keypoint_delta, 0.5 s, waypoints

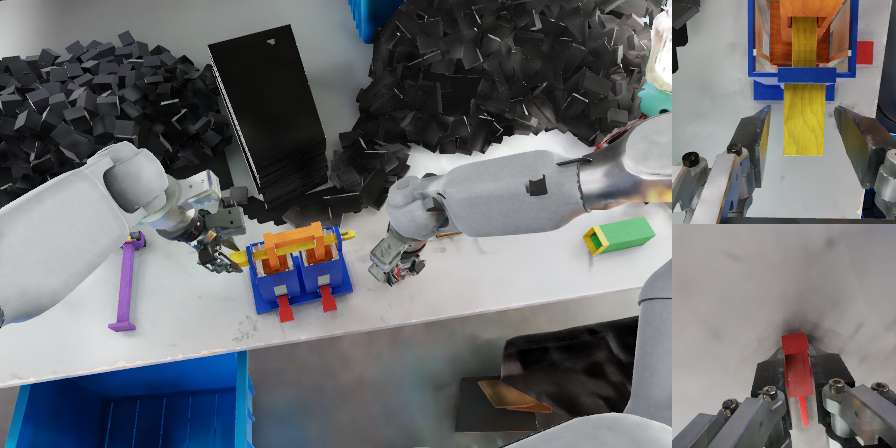R 136 926 396, 2 100 3, -74 0 67, 16. L -184 774 363, 31 95 7, 24 0 -97, 43. Camera 941, 0 87 49, 100 0 0

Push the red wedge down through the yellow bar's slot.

R501459504483500506507500485 L493473498501501494498501508
